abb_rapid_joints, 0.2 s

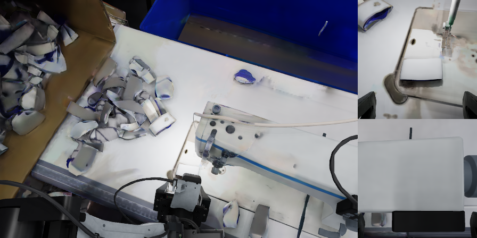R joints -13 77 98 -85 -6 -12, 273 -275 309, 47 0 -89, 1 -100 0, 98. L joints -69 83 31 -26 -55 -72, 207 75 57, 80 19 -56, 19 -98 -6, 82. Camera 46 27 812, 40 15 -90, 36 -93 0
T_ROB_R: MoveAbsJ [-13.4,76.7,98.4,-84.5,-6.4,-12.2], vmax, fine, tool0;
T_ROB_R: g_MoveTo 98.1;
T_ROB_L: MoveAbsJ [-69.0,83.2,31.0,-26.5,-54.9,-72.4], vmax, fine, tool0;
T_ROB_L: g_MoveTo 81.7;

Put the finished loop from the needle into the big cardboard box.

T_ROB_R: g_MoveTo 98.2;
T_ROB_L: MoveAbsJ [-67.4,82.3,29.0,-19.8,-55.7,-69.3], vmax, fine, tool0;
T_ROB_L: g_MoveTo 82.3;
